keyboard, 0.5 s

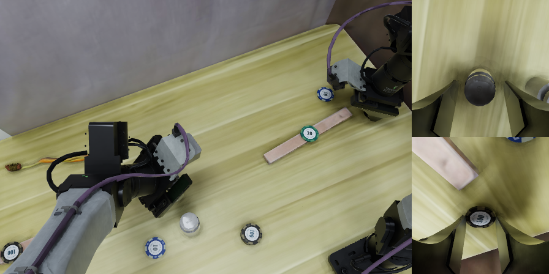R 384 688 401, -16 99 3, 17 -1 98, 39. L -70 661 216, 58 71 39, 56 0 -83, 61. Camera 702, 0 90 43, 100 0 0

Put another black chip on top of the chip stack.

R> a9 r35 s8 x13 L> r19 s1
